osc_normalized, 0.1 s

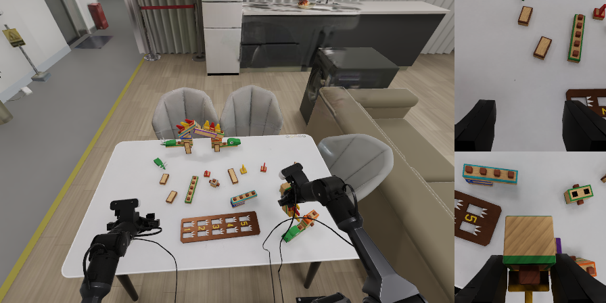R 309 -220 275, 46 13 -88, 39 -92 7, 31. L 270 302 234, 68 3 -73, 3 -100 -1, 52. Camera -68 23 907, 69 -3 -72, -5 -100 0

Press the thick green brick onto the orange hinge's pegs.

[0.000, -0.037, 0.003, -0.087, -0.018, 0.070, 1.00, 0.000, 0.000, 0.000, 0.000, 0.000, 0.000, -0.29]
